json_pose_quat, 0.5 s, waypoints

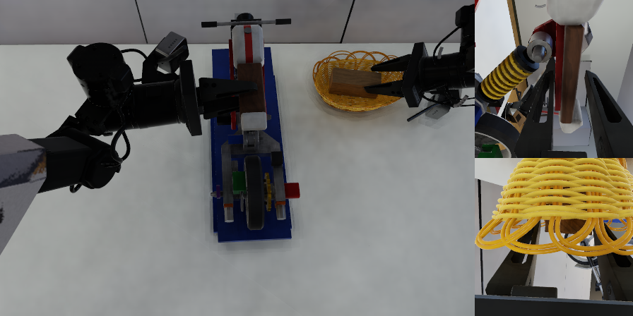R 519 -228 55, 30 77 -56, -94 35 0, 47. L 365 8 216, 16 -99 0, -3 0 100, 29. Camera 37 12 684, 45 1 -89, 2 -100 0
{"right": {"position": [0.519, -0.228, 0.055], "rotation": [0.386, -0.503, 0.727, 0.265], "gripper": 0.047}, "left": {"position": [0.365, 0.008, 0.216], "rotation": [0.706, 0.704, 0.045, 0.065], "gripper": 0.029}}

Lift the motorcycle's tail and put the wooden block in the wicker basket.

{"right": {"position": [0.494, -0.249, 0.105], "rotation": [0.385, -0.503, 0.727, 0.265], "gripper": 0.046}, "left": {"position": [0.363, 0.008, 0.198], "rotation": [0.704, 0.706, 0.032, 0.078], "gripper": 0.030}}
